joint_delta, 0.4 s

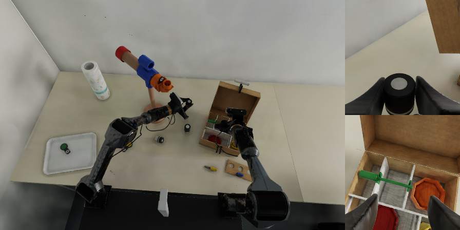R joints 5 76 -44 -9 25 15, 337 -294 171, 60 -4 -80, -7 -100 0, 55. L joints -31 143 -93 42 -37 -25, 506 -100 82, 56 -78 -27, -82 -56 -8, 33. Camera -97 -41 1021, 48 2 -88, 6 -100 1

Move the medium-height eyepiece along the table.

R563495502496385512501 L530565468568404443467
